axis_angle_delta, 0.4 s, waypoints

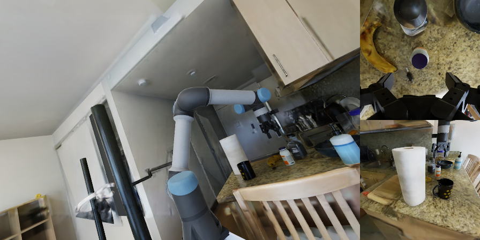R 682 28 182, 0 0 -100, -36 -93 -1, 85. Camera -210 -589 336, 46 87 19, 85 -36 -39

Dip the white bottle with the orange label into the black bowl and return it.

position: 0.7 -0.2 -12.1; rotation: -0.03 0.02 1.00 10.2
